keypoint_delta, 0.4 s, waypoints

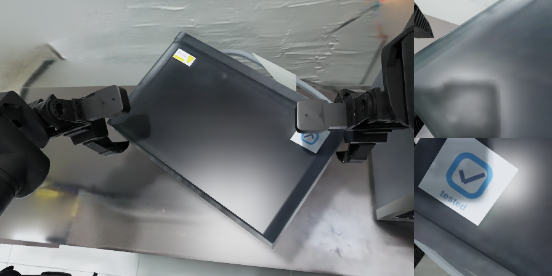R 153 673 249, -12 97 21, 3 -21 98, 85. L -317 666 294, 18 93 31, 21 27 -94, 84. Camera 883, -17 92 35, 98 18 0

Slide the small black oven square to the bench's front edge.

R510501493492499508506500498 L506504504490497478509516476
